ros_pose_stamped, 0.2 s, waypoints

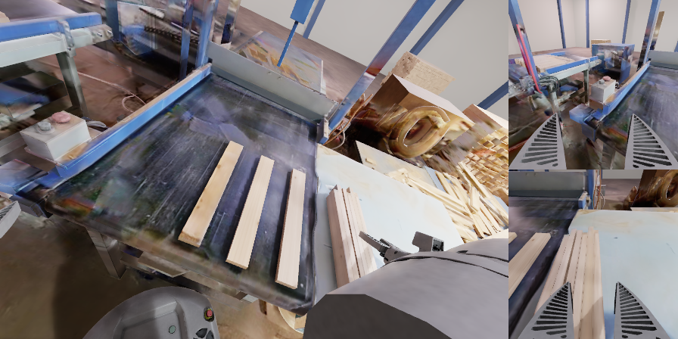R 126 -703 98, 66 -39 -64, -52 -86 -1, 75. L 350 253 194, 93 -2 -38, -2 -100 0, 119. Base. Head -29 51. Camera 68 -4 613, 54 -48 -69, -35 -87 33
right_pose: {position: {x: 0.1261, y: -0.7029, z: 0.0976}, orientation: {x: 0.872, y: -0.245, z: 0.408, w: 0.109}}
right_gripper: {position: 0.0751}
left_pose: {position: {x: 0.3498, y: 0.2526, z: 0.1944}, orientation: {x: 0.830, y: -0.008, z: 0.558, w: 0.007}}
left_gripper: {position: 0.1189}
base: {forward: 0.0000, left: 0.0000, turn_left: 0.000}
head: {pan: -0.500, tilt: 0.885}

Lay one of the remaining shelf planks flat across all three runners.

right_pose: {position: {x: 0.1150, y: -0.7127, z: 0.0963}, orientation: {x: 0.872, y: -0.245, z: 0.408, w: 0.109}}
right_gripper: {position: 0.0758}
left_pose: {position: {x: 0.3500, y: 0.2526, z: 0.1942}, orientation: {x: 0.830, y: -0.007, z: 0.558, w: 0.007}}
base: {forward: -0.0001, left: 0.0000, turn_left: 0.000}
